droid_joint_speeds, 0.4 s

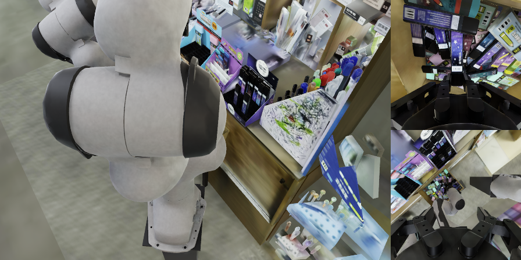R joints -1 -40 0 -134 0 92 44, 184 -102 429, -1 -3 -100, -54 -84 3, 85. L joints -56 65 28 -127 -35 175 54, 214 -23 -175, 41 15 -90, -32 95 1, 22. Camera -125 -739 925, 27 52 -81, 88 -47 0

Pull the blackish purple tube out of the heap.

[0.00, 0.00, 0.00, 0.00, 0.00, 0.00, 0.00, 0.00, 0.37, -0.17, -0.14, -0.13, 0.05, 0.22, 0.32, 1.00]
